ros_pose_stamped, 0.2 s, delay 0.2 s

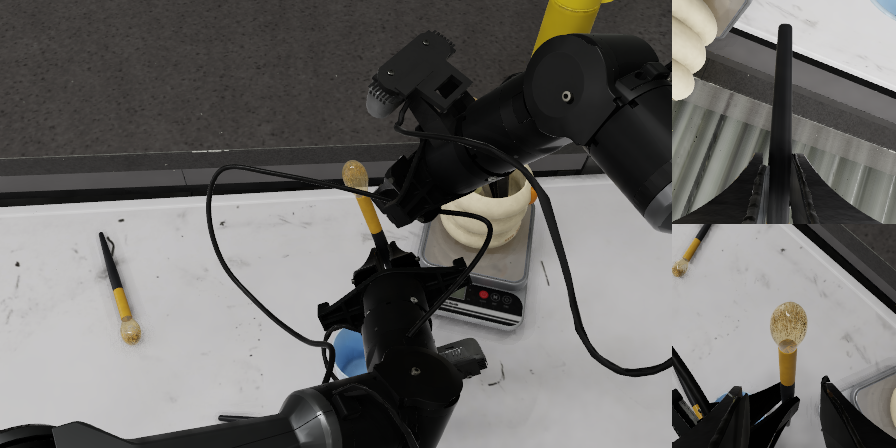R 370 -77 274, 34 45 -82, 76 -65 -4, 38. L 361 -72 165, 88 -1 -47, -15 94 -30, 12. Camera 8 -8 717, 59 -2 -81, -4 -100 0
right_pose: {position: {x: 0.3704, y: -0.0773, z: 0.2742}, orientation: {x: -0.870, y: -0.394, z: -0.261, w: 0.143}}
right_gripper: {position: 0.0376}
left_pose: {position: {x: 0.3611, y: -0.0720, z: 0.1655}, orientation: {x: -0.142, y: 0.845, z: -0.092, w: 0.507}}
left_gripper: {position: 0.0117}

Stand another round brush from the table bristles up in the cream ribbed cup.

right_gripper: {position: 0.0378}
left_pose: {position: {x: 0.3617, y: -0.0741, z: 0.1838}, orientation: {x: -0.123, y: 0.830, z: -0.086, w: 0.538}}
left_gripper: {position: 0.0000}
